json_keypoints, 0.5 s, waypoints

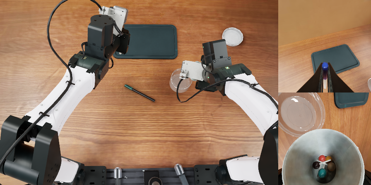R 345 -200 103, 45 -5 -89, 87 -19 45, 63. L 454 89 223, 82 -28 -50, -33 -95 -1, 9. Camera 8 36 881, 32 0 -95, -1 -100 0
{"right": {"points": [291.8, -194.0, 210.3, 309.0, -192.2, 84.5, 381.8, -208.0, 121.8]}, "left": {"points": [355.3, 123.0, 283.4, 448.8, 75.6, 223.2, 458.3, 103.3, 223.3]}}

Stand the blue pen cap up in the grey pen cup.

{"right": {"points": [290.4, -127.5, 198.3, 325.3, -181.4, 94.7, 361.9, -181.7, 115.8]}, "left": {"points": [355.3, 123.0, 283.4, 450.2, 80.0, 223.2, 456.8, 98.9, 223.3]}}
